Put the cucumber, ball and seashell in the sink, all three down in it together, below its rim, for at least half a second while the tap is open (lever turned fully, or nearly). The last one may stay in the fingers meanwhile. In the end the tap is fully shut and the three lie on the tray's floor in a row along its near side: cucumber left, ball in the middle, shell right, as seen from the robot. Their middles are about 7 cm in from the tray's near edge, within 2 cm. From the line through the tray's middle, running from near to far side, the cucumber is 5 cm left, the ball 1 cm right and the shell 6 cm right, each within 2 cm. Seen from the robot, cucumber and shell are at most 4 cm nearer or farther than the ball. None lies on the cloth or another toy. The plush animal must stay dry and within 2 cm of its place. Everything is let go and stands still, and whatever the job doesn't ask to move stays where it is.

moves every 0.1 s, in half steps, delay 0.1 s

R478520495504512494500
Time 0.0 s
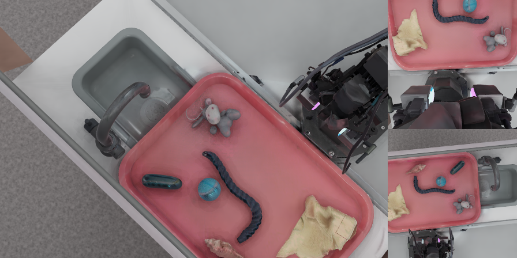C578 R545650287493600494567500426044

R456544490508524486500
R423564481509538480500
R409576477511546472500
R401584477511550468500
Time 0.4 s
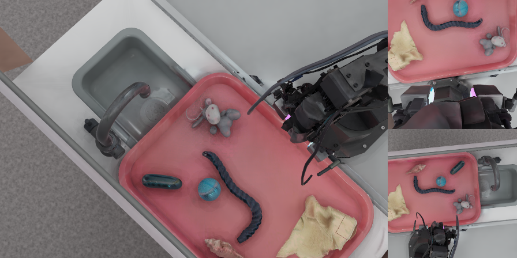C578 R535658284501600498554498416044

R401588477511550466500
R399588477507550466500
R399590475503548466500
R401590477501548464500
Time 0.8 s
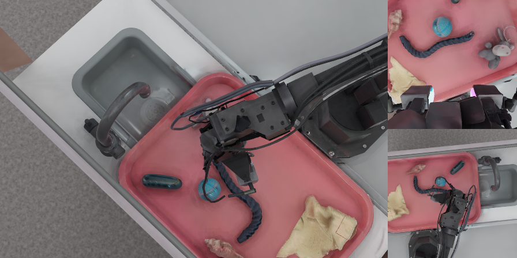C578 R516673278523597499523494403044

R405588479501548462500
R415582483499542466500
R423574483497538470500
R446562490495530480500
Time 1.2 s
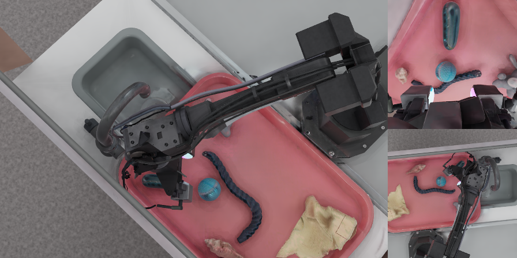C578 R496689272541590487491490401044

R468556495496522486500
R488530498500514492500
R496512500502506496500
hold
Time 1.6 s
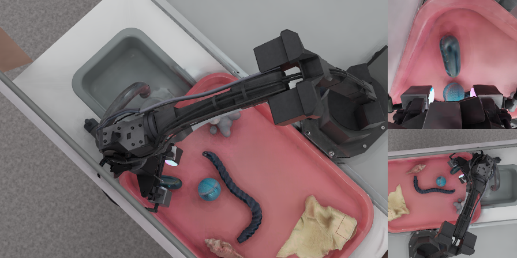C578 R491697271547586480478489403044

hold
hold
hold
R500518496
R498534490
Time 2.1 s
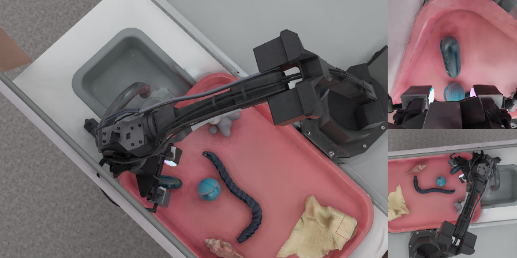C578 R490697271546586480477489403044

R502542492500498498500
R508542498
R506536500
R504534500
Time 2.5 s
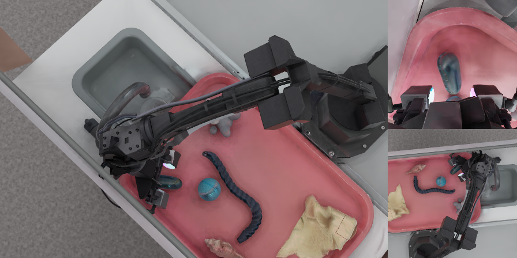C578 R489704270546586479476490404044

R504524500500500498494
R506510500500498496494
R504502500500498498488
R504502500500498498488
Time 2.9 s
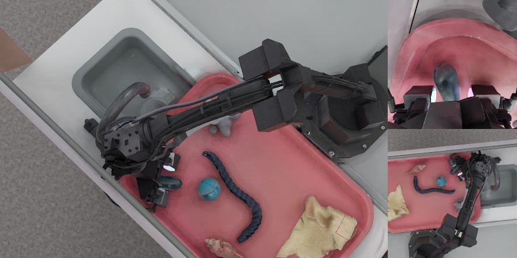C578 R489707270546586479475490404037

R504502500500498498488
R504500500500498498488
R504502500500500500488
R502500500500500500488
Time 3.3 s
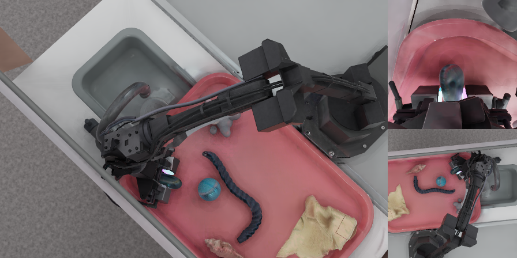C578 R490707271547586479475490404024

R502500500500498498494
R502500500500498500494
R500500500500500500494
R500500500500500500504
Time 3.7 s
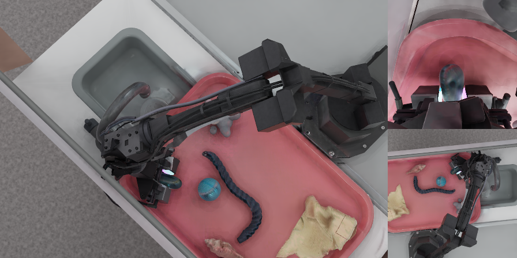C578 R490707271547586479476490403024

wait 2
R498464500
R496426500
R496396508500508502500
R492374514502514506500
R501396542502516504500
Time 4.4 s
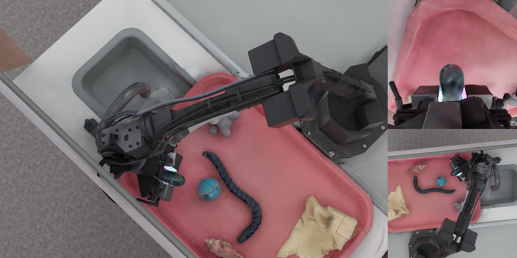C578 R491695271550584480475492404024

R508424566502514502500
R514458606504516500500
R518478627504518500500
R521490639504518498500
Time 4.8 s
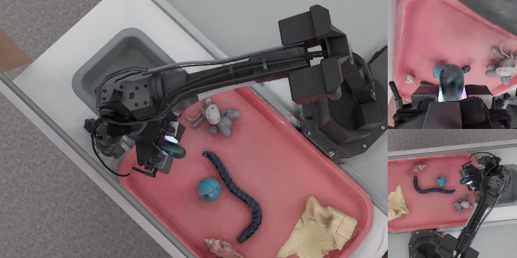C578 R492683284546586476467492406024

R521490641504518498500
R519494641504518500500
R517496641502520500500
R502496620504520498500
